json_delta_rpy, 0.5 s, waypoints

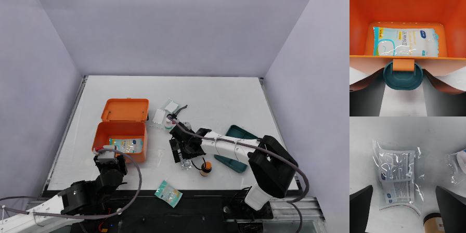R 230 -69 28, 35 9 -93, 29 -96 1, 86. L 186 232 107, 94 0 -33, 1 -100 2, 49. Camera -96 9 839, 56 -2 -83, -2 -100 2

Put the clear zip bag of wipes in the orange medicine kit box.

{"right": {"position": {"x": 1.8, "y": 4.1, "z": -18.5}, "rotation": {"roll": 0.3, "pitch": 0.2, "yaw": 1.0}, "grip": 1.00}, "left": {"position": {"x": -1.0, "y": 1.2, "z": -1.9}, "rotation": {"roll": 1.5, "pitch": 0.4, "yaw": -0.5}, "grip": 0.06}}
